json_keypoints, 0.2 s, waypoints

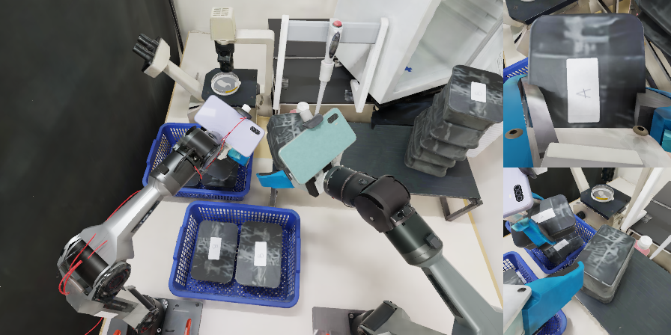R 308 -41 315, 66 48 -58, 65 -76 10, 109. L 412 118 235, 63 -10 -77, -36 -91 -18, 120. Camera -81 7 915, 53 3 -85, 6 -100 0
{"right": {"points": [229.0, -98.8, 384.9, 266.3, 7.5, 308.5, 349.4, -89.8, 322.0]}, "left": {"points": [335.9, 130.0, 326.9, 386.6, 54.3, 222.0, 437.1, 182.3, 247.5]}}

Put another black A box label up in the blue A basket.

{"right": {"points": [276.9, -115.8, 376.1, 335.3, -15.6, 304.6, 395.2, -129.8, 309.9]}, "left": {"points": [388.5, 144.0, 270.6, 440.6, 79.9, 164.5, 458.0, 199.8, 169.9]}}
